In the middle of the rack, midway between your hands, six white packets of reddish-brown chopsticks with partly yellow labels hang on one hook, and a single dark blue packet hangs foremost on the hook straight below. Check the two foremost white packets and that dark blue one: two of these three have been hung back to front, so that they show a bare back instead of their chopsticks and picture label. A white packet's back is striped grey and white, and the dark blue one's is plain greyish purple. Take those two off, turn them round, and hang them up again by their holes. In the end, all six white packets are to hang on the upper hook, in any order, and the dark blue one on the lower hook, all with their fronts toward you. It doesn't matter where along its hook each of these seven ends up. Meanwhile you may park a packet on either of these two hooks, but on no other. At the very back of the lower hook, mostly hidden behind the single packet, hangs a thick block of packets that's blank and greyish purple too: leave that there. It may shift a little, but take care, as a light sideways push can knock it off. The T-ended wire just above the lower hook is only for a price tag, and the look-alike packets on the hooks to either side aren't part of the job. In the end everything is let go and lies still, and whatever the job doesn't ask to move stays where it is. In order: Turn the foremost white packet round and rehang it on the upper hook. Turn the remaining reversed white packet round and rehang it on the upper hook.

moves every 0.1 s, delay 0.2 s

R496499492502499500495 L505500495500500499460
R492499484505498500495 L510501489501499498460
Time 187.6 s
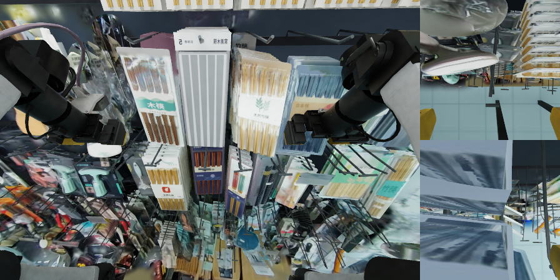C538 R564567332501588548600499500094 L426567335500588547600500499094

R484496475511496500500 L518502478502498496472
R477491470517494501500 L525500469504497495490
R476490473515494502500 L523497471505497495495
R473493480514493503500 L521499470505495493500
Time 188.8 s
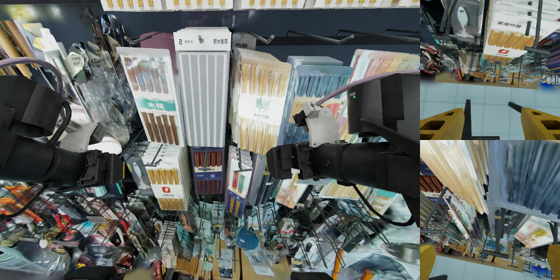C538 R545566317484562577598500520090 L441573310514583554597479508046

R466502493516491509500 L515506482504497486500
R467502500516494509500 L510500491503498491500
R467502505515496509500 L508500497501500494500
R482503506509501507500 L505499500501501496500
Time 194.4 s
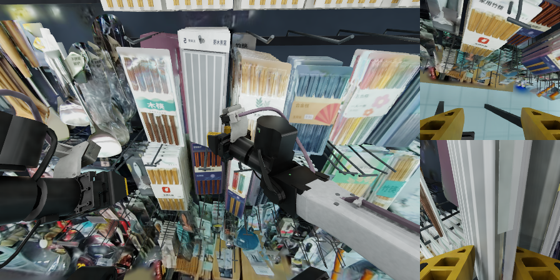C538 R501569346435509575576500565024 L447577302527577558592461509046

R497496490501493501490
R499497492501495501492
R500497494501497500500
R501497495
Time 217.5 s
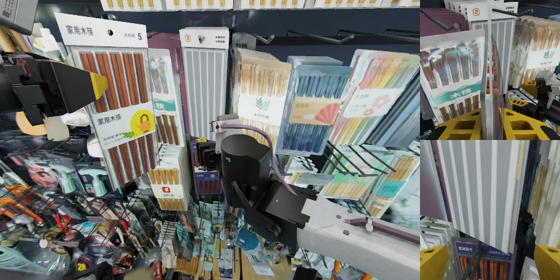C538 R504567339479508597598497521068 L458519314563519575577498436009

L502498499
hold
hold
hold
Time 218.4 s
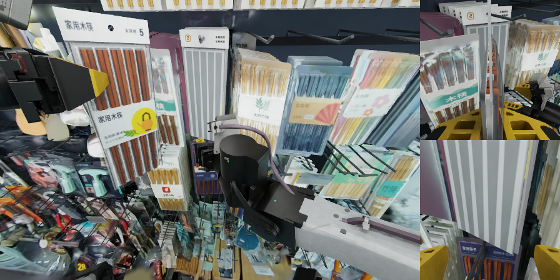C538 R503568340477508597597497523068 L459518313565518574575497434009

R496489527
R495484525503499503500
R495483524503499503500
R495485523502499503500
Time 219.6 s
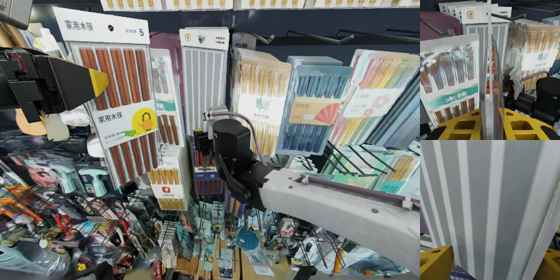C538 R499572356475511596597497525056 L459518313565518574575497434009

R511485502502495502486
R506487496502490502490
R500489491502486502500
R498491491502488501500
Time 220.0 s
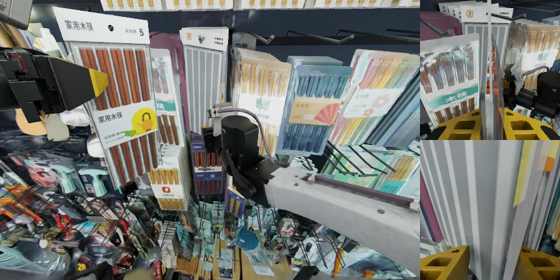C538 R501570358471510595595497530032 L459518313565518574575497434009

R497494490501486501500
R498497490500485500500
R499497491500488500500
R497496489501486501492
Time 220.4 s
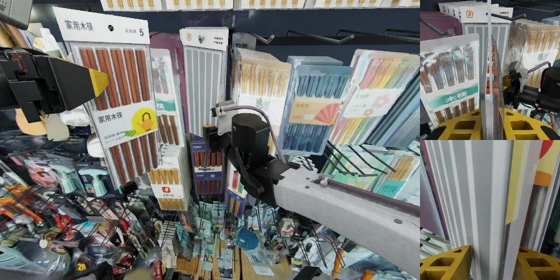C538 R501569356457509590590499543029 L459518313565518574575497434009

R498496489501484501492
R498497489500482500493
R496496488501480500500
R495495489501484500491
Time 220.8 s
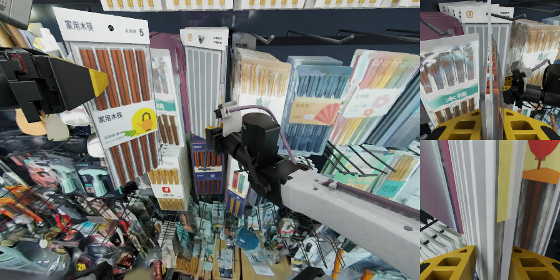C538 R501569354445509583583499555020 L459518313565518574575497434009

R496494491501490501492
R498495494501494501500
R502495497
R503495499
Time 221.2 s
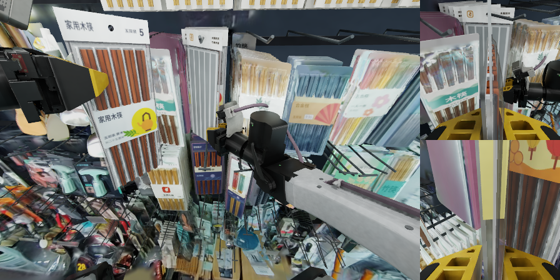C538 R499569352435509575575500566011 L459518313565518574575497434009

R504495499
R504495500
R505495500
R505495500
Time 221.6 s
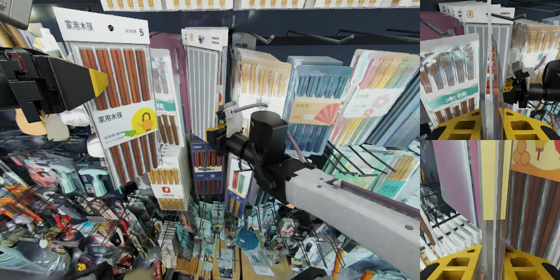C538 R498569351433509574574500567011 L459518313565518574575497434009

R505495500
R505495500
R505495500
R504495500
R503496500
R502498500
hold
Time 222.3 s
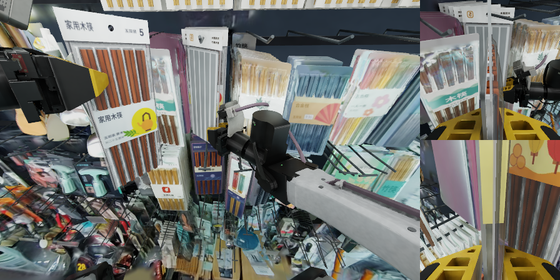C538 R499568351434508574575500566011 L459518313565518574575497434009

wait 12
R500499500500501500489
R500499500500500500489
R500499500500501500492
R500499501500501500492
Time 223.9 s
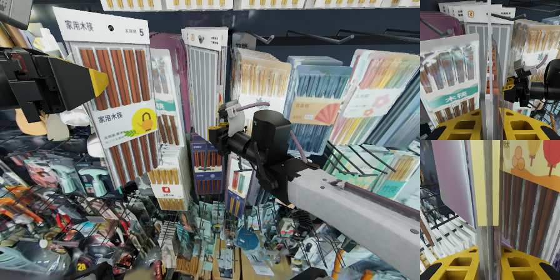C538 R500568351434508574575499566009 L459518313565518574575497434009

R500499501500501500492
R499498499501497500492
R499496496501494501492
R499496490501487501492
R498495485501480502492
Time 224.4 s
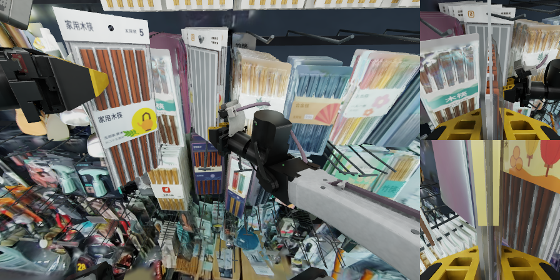C538 R500568351433508574574499567009 L459518313565518574575497434009

R497495478500476502492
R496495473500474503492
R495495471500478503492
R495495469500482503492
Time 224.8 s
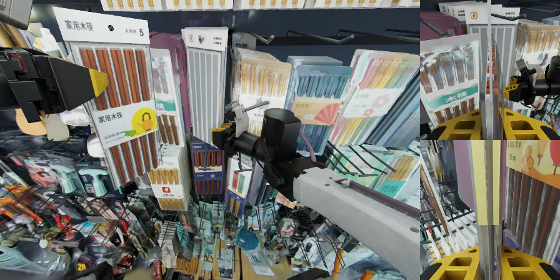C538 R501568348422508562562500579009 L459518313565518574575497434009

R495495468500488502492
R495496469500493501492
R496495472500496501492
R497494475
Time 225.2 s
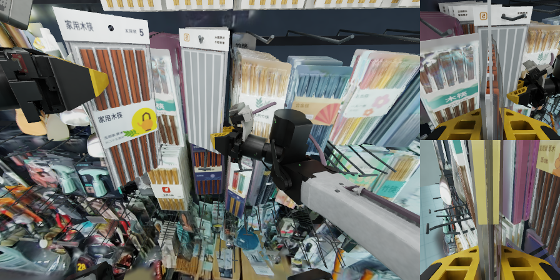C538 R501566339413506549549501587009 L459518313565518574575497434009

R496493476
R497491477
R497490478
R498493481
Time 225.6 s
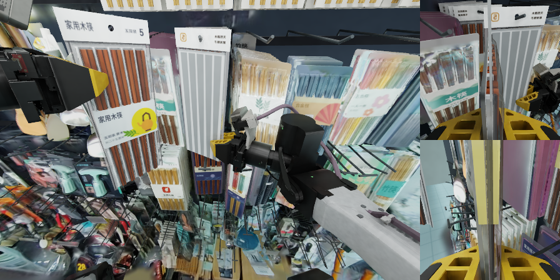C538 R500564329411506546546501589009 L459518313565518574575497434009

R498497488
R499499492
R499501493498502501492
R498501493498502501492
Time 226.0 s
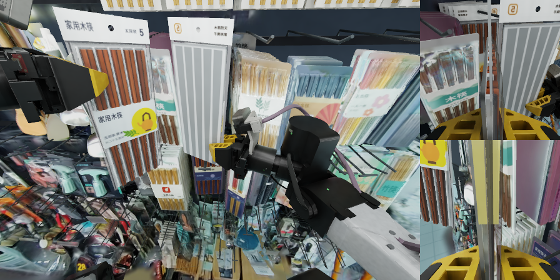C538 R500562324411505545545500589009 L459518313565518574575497434009

R498500493
R499500496498502501492
R499501496497502501492
R499501496497502501492
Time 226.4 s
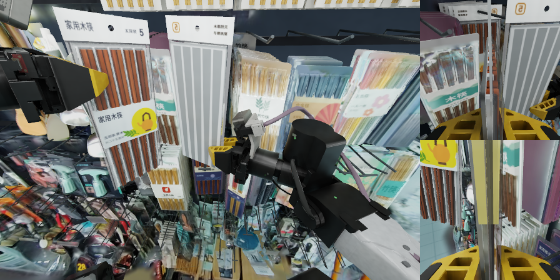C538 R500561320411505546546500589009 L459518313565518574575497434009

R498501497
hold
R499502501
R499503502
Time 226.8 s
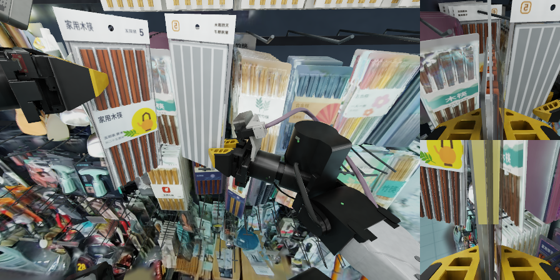C538 R500561318411505546546500589009 L459518313565518574575497434009

R499502502
R498502502
R498502502
R498502502
R498502502
R498502502
R499502502
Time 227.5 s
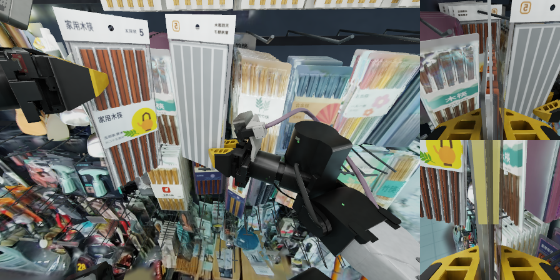C538 R500561318412505546547500589009 L459518313565518574575497434009

R500502502
R500501502
hold
hold
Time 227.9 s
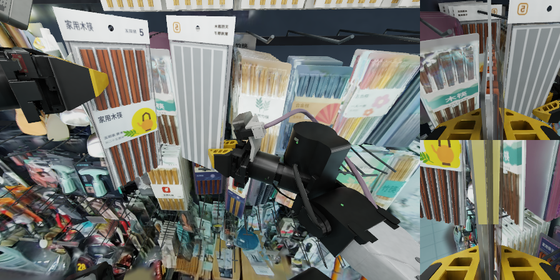C538 R499561318412505547547502588009 L459518313565518574575497434009

hold
R500504493499502499492
R502508485497503498492
R505515475494506497492
R508517471492509497492
R509517473492510498492
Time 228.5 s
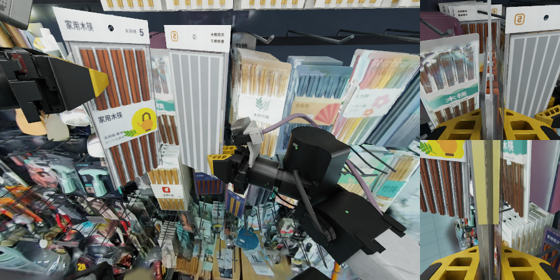C538 R499564315412509547548505588009 L459518313565518574575497434009

R512520479490512497492
R515523483488513497492
R514524489488512497492
R513525490487512497492
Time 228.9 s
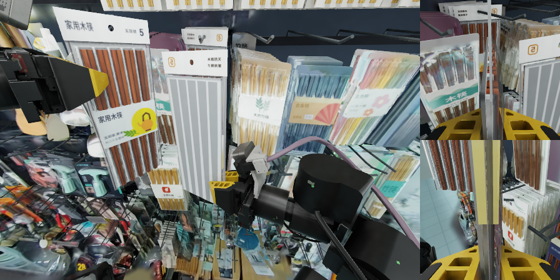C538 R501571301415519549551512585009 L459518313565518574575497434009

R512528489485512496492
R510521493488510497492
R510522495487512497492
R508526493485512495492
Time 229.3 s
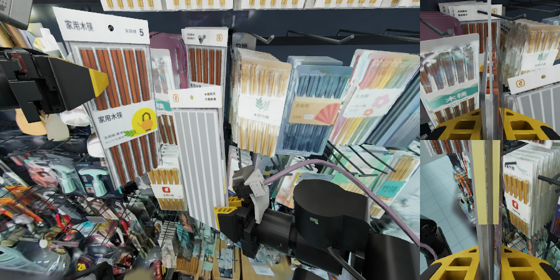C538 R503583293420535548557522579009 L459518313565518574575497434009

R506533487482510492492
R504534489482512491492
R503522497488511494492
R502521496490512493492 L502496498502500503492
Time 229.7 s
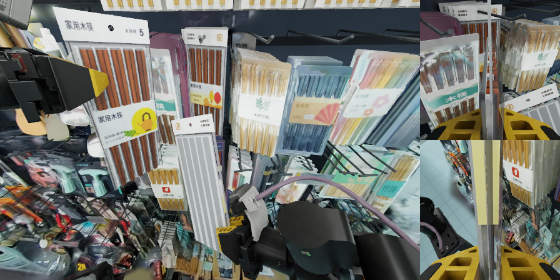C538 R504592288425550544562528573009 L459518313565518574575497434009

R502525491490511490492 L504492495503499506492
R501520493492508491492 L503493496503498505492
R501518494494510491492 L509485492507501507492
R502520492495510488492 L514478489510503507492
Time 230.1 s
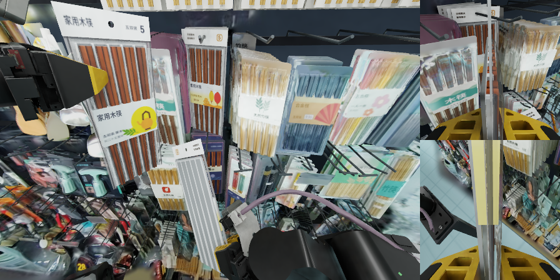C538 R505602282435565540569528566009 L460516312565518574575500434009

R503524488497509483492 L521473487512509503492
R503520490499509483492 L522475490510512498492
R502511494502509485492 L522485496503515493492
R500504496504508486492 L524492500498517491492
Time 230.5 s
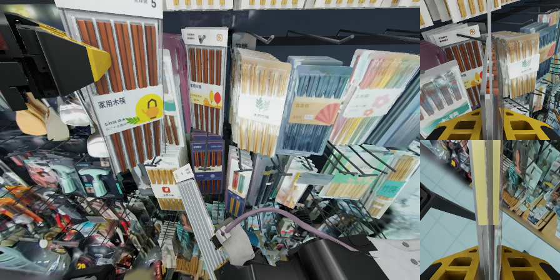C538 R507614277454580538577515562009 L467509308572513568566513426009

R498500499506507485492 L528506507492520491492
R496497501507505485492 L531517512487522492492
R491492504508504486492 L530529517485520494492
R487488506508502487492 L529536518486518496492
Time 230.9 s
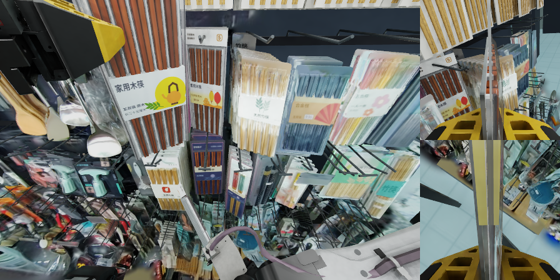C538 R510621274482589542581490557009 L477504307587504549548513413009

R486487506507500490492 L525534514488514497492
R480484511507499490492 L520529514491512498492
R476482514507498489492 L516525516493510499492
R474481516507497490492 L513522515494510499492
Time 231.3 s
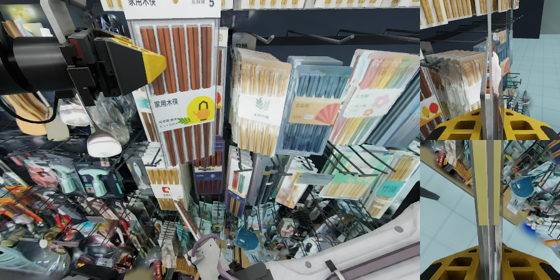C538 R507620274495589545579476556009 L485513313594505534534504406009

R478483515507496492492 L510517514495509499492
R483485514506496495492 L507512513495508499492
R486487512505497496492 L504509512496506499492
R489488512505497497492 L503508510497505499492
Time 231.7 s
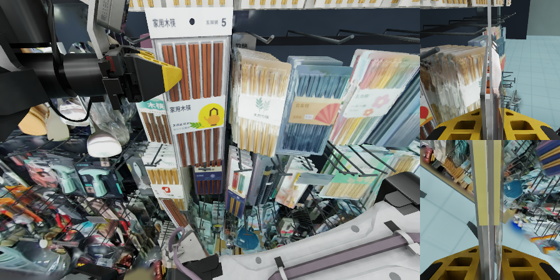C538 R500616277504588548576466556009 L488518318597505524524501403009

R489489511505498498492 L502507509497504499492
R492490510504498498492 L500507508496502499492
R494491508504498499492 L500508509496502499492
R495492508504498499492 L500508511496501499492
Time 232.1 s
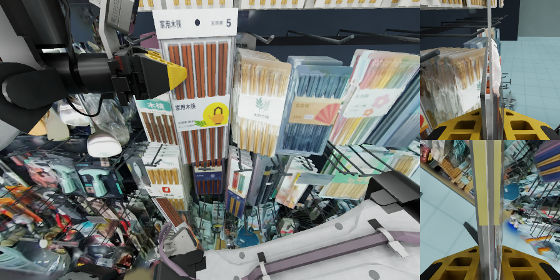C538 R498615278506587549574463556009 L490518320598503518518501402009

R496492507504499500492 L500509512496502500492
R495492507504499500492 L500509511495501500492
R496492507504499500492 L499507508496500500492
R495492507504499500492 L499504504
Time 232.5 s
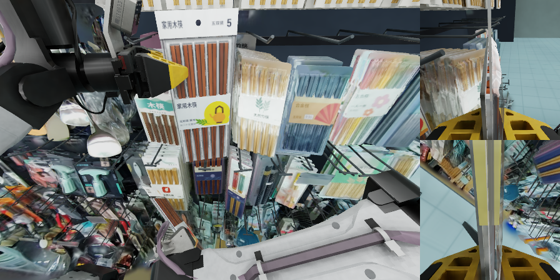C538 R498615278506587549573463557009 L490519323599503515515499401009

R495492507504499500492 L499503502
R496492507504499500492 L499503503
R496492507504499500492 L499503503
R496492507504499500492 L498503503
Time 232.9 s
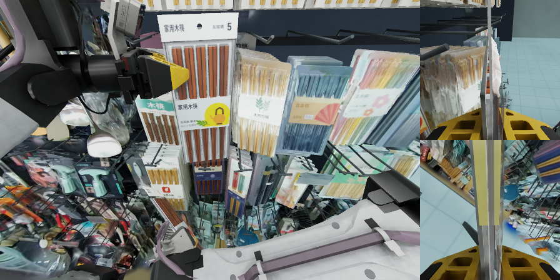C538 R498615278506587549573463557009 L490519323599503514514499401009

R496492507504499500492 L499503503
R495492507504499500492 L499503503
R496493506504500500492 L499503503
R498496505 L499503503
R499497503 L499503503
R498498503 L499503503
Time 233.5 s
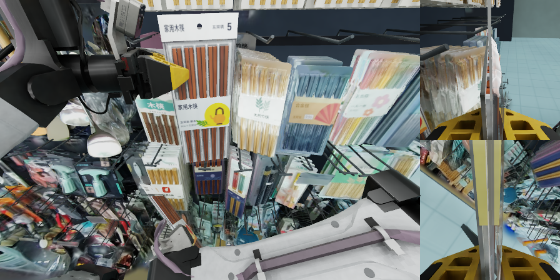C538 R497614279506586551573461556009 L490519323599503514514499401009

R498498503 L499504503
R498498502 L499503503
R498497502 L499502502
R498498502 L499502502
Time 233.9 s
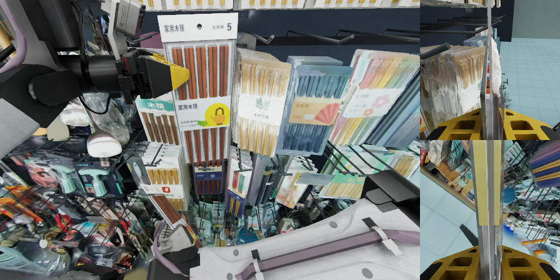C538 R497614280507586551573460556009 L490519324599503514514498401009

R498498502 L499502502
R499498502 L499502502
R499498502 L499502502
R499498502 L499502502
R499498502 L499502502
R499498502
R499498502
R499498502
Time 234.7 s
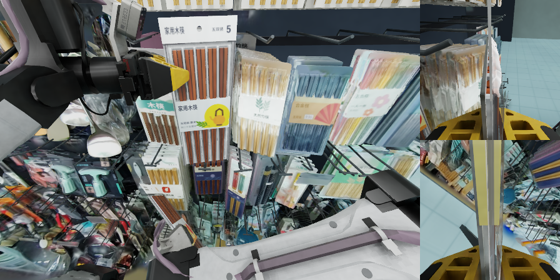C538 R497613280507585552573460556009 L490520324599503514514497401009

hold
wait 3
L501501499500499501492
L503504500
L505505500500498502492
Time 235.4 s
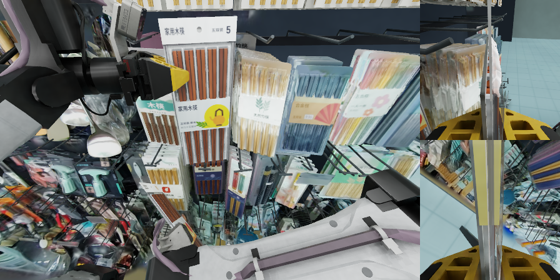C538 R497613280506585552573460556009 L490520324599503515515497401009

L504504500
L504502500502498501492
L503500500503498501492
L503500502502497501492
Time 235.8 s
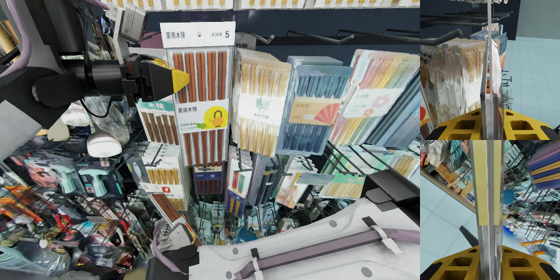C538 R497613280507585552573460556009 L490522326598505518518495402009

L502500503502497501492
L502500503502497501492
L502500503502497501492
L502500504502497501492
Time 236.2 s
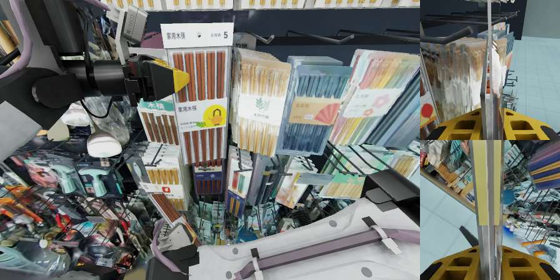C538 R497613280507585552573460556009 L490522328597505523523495403009

L502500504502496501492
L501500504502496501492
L501500504502496501492
L501500504502496502492
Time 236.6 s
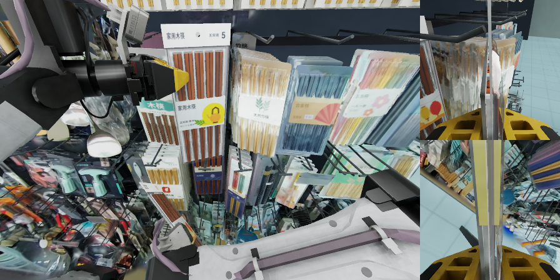C538 R497613280507585552573460556009 L489522330596506528528496404009

L501502506502495502492
L501502507501494502492
L501504508501493503492
L501506509500493503492
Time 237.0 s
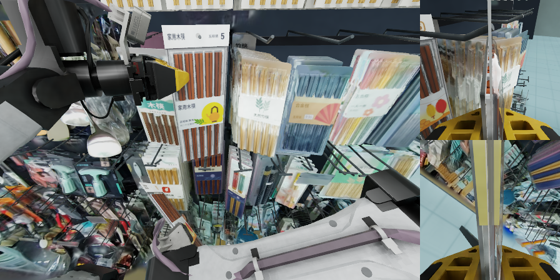C538 R497613280507585552573460556009 L489523331595506531531496405009

L501505507501493503492
L501504508501495503492
L501505508501496503492
L501504508501497502492
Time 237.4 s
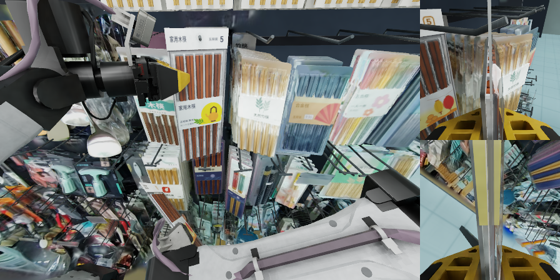C538 R497613280507585552573460556009 L489524333593509537537496407009

L501505510500498502492
L501506512
L502506512
L503505512
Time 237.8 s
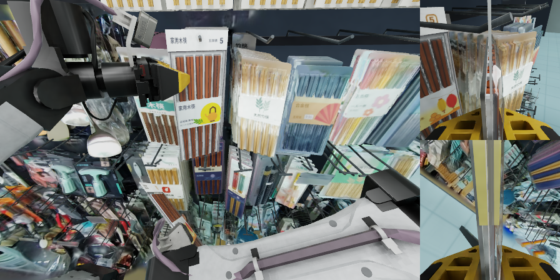C538 R497613280507585552573460556009 L489525334592509538538497408009

L503503511
L503501508
L502501506
L502501505
